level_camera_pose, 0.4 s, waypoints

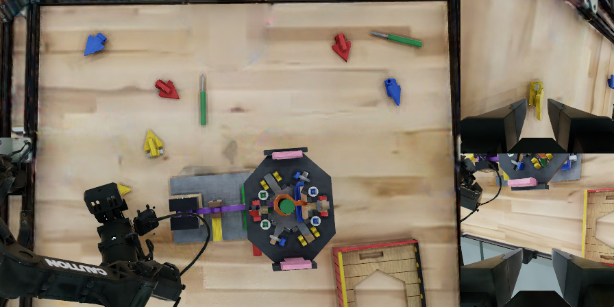R 150 596 -218, -41 91 5, 91 41 4, 33. L -256 834 -52, -31 76 57, -13 -63 77, 26. Camera 870, -3 100 5, 100 3 0
R537649195459591505591541504033 L436709237469576557487437577026

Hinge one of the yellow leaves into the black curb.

L435711239469576557487437577026
